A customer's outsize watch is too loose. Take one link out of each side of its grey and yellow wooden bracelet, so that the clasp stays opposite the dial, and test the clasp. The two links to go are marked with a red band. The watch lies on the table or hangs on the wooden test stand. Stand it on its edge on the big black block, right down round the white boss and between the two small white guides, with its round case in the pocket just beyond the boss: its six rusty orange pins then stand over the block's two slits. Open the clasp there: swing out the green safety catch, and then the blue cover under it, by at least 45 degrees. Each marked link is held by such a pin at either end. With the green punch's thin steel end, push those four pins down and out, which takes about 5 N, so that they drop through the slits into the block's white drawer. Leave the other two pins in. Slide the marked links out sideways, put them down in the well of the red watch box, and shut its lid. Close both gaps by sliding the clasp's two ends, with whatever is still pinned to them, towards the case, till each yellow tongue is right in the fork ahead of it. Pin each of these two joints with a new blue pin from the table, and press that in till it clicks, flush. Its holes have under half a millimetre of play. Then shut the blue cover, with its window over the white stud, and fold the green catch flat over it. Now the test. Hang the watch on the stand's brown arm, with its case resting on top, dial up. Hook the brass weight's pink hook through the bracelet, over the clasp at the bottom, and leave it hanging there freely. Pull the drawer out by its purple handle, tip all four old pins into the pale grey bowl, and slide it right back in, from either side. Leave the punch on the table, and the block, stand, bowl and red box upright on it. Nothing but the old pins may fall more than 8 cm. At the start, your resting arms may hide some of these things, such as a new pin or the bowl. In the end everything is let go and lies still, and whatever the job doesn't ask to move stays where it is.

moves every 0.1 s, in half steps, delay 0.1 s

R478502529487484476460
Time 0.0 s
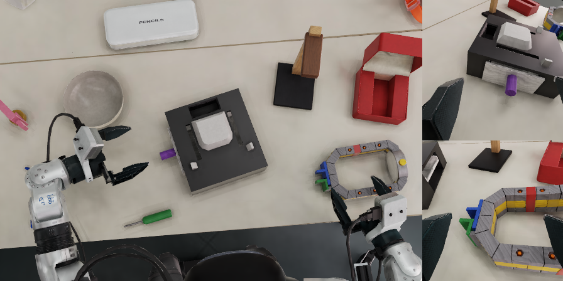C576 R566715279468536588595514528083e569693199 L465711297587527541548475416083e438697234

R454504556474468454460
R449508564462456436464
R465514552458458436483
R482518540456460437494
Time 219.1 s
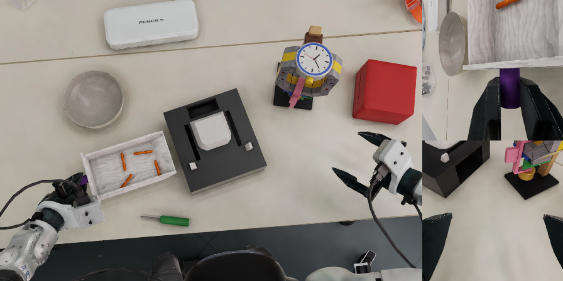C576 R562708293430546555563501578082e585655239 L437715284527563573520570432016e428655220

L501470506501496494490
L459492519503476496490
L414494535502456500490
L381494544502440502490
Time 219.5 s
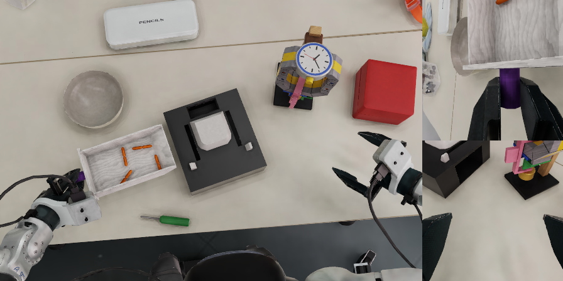C576 R562708293430546555563501578082e585655239 L434712286522562575528570434016e429652219

L373492545502436502490
L371490543502436502490
L371490541502436502490
L410490526502454502490
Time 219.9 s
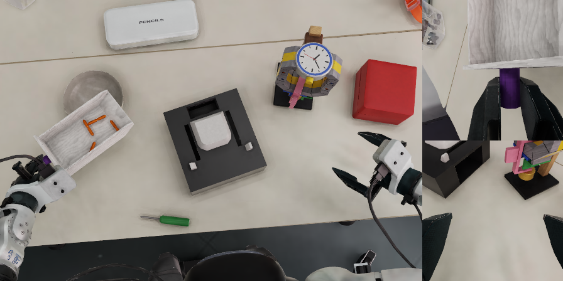C576 R562708293430546555563501578082e585655239 L415712293496563578548569446016e428655221

L446488511504474503490
L475488503504488503490
L483488504504494501490
L485490504504494501490
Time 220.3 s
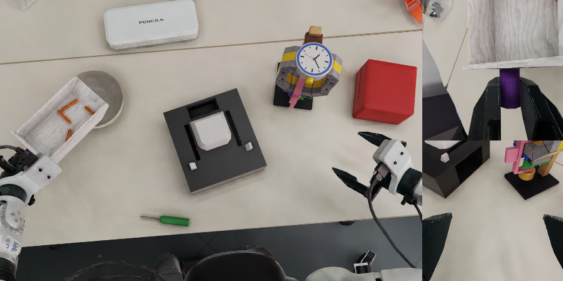C576 R562708293430546555563501578082e585655239 L410712294489563577552570451016e427657222

L485490504504494501490
L490492503
L492494501
L494496501
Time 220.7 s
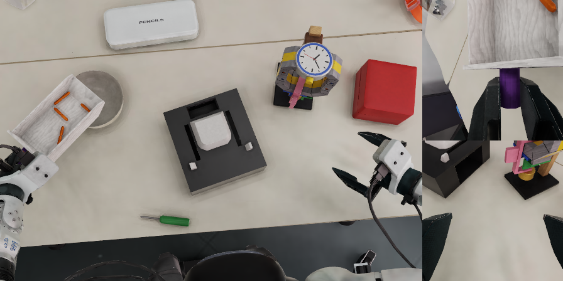C576 R562708293430546555563501578082e585655239 L409711294487562577554570453016e427657222

L496498499
hold
hold
hold
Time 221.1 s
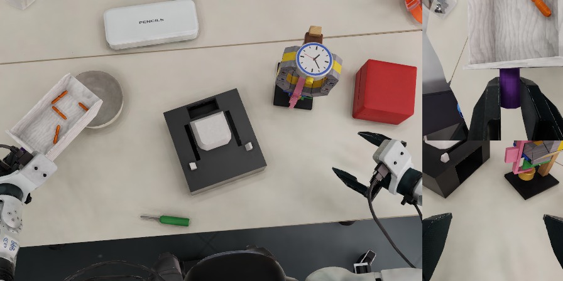C576 R562708293430546555563501578082e585655239 L408711294487562578554570453016e427657222

hold
hold
hold
hold
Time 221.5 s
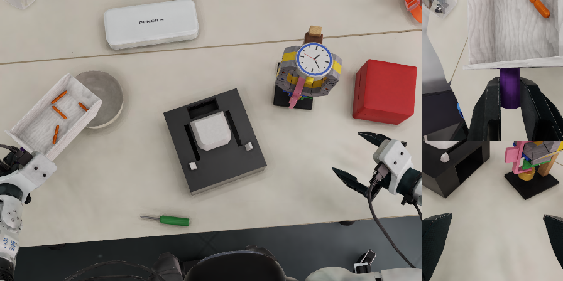C576 R562708293430546555563501578082e585655239 L408711294486561578553571453016e427657222

hold
hold
hold
hold
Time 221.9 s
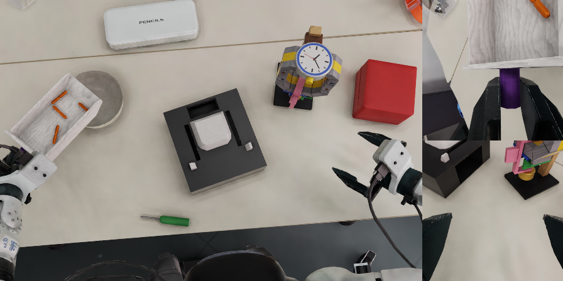C576 R562708293430546555563501578082e585655239 L408711294486562578553570453016e427657222

hold
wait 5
L499486508491506509490
L500472516482514516490
L494460525474518527490
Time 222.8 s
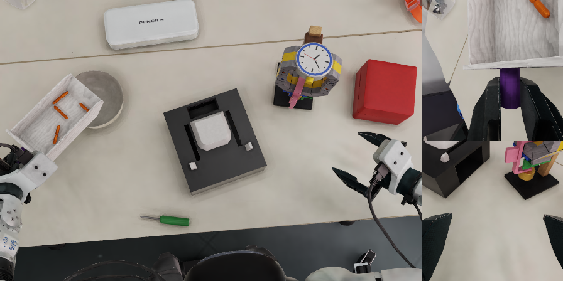C576 R562708293430546555563501578082e585655239 L409709295488565575550569448016e427658223

L488456529474518531490
L488458531473518533490
L487456533475518533490
L489456535475518533490
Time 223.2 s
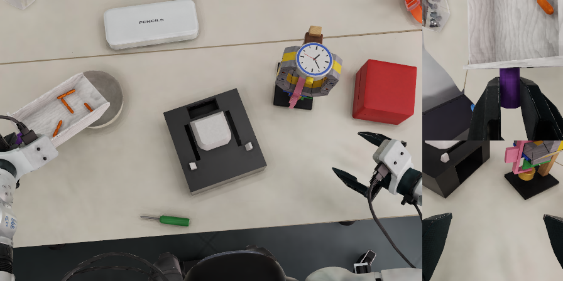C576 R562708293430546555563501578082e585655239 L409702301486574566530567432016e427659227

L489456533477518535490
L493458533477518537490
L500460532477518537490
L506466533479518537490
